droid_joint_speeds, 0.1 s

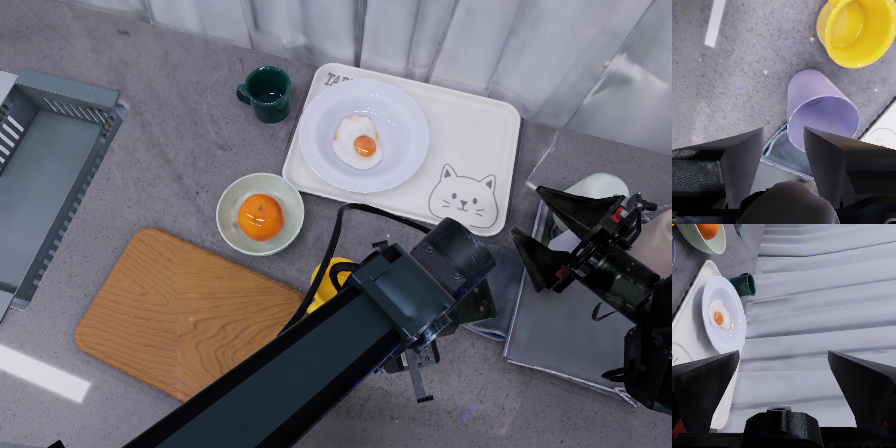R joints -14 122 55 58 -64 90, 476 -192 233, 61 78 -10, 19 -2 98, 84. L joints -41 124 99 -53 1 30, 342 -55 171, 11 -13 -99, 95 32 6, 32. Camera 232 15 778, 35 3 -93, 12 -99 1

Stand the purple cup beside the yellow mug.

done
